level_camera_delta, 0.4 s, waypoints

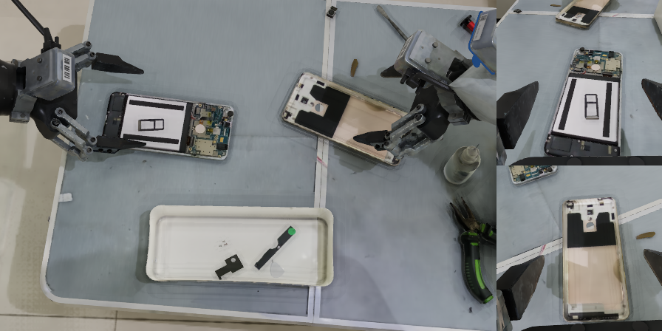R 151 813 366, -57 79 24, 41 1 91, 88. L -113 817 365, 88 47 8, 8 2 -100, 89. Camera 872, 1 94 34, 100 -1 0

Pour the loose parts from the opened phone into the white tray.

R500500500500500500501 L506519502497516504499
